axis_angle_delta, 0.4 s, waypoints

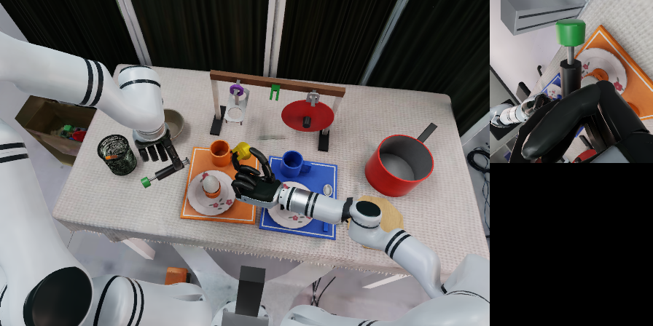R 375 58 186, 84 33 44, 2 79 -62, 43, tips -24 96 120, -41 131 137, -37 79 86, -44 88 62, -63 86 55. L 321 210 170, -28 -60 -75, 61 49 -63, 19, tips 4 95 111, 24 113 139, 24 83 82, 40 84 70, 57 81 61. Camera 5 1 834, 47 7 -88, 15 -99 0

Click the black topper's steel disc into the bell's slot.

right position: -0.9 2.5 -0.1; rotation: -0.60 -0.80 -0.10 15.5; gripper: 0.0; thumb: 0.0 0.0 0.1; index: 0.0 0.0 0.0; ring: 0.0 0.0 0.0; little: 0.0 0.0 0.0
left position: 0.0 -3.7 -1.3; rotation: -0.19 0.86 0.47 16.2; gripper: 0.0; thumb: 0.0 0.0 0.0; index: 0.0 0.0 0.0; middle: 0.0 0.0 0.0; ring: 0.0 0.0 0.0
